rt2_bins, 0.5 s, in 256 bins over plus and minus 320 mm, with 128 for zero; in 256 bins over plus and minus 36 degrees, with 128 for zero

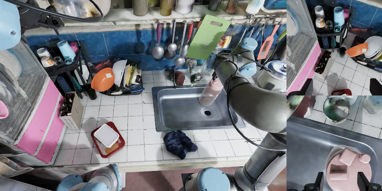R 613 -538 204, 24 7 -97, 29 -96 0, 55. L 348 284 692, 52 25 -82, 43 -90 0, 88. Camera -105 -18 934, 63 -1 -77, -4 -100 -2

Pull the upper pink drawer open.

0 128 128 132 128 128 128 94 128 128 128 128 128 128 0
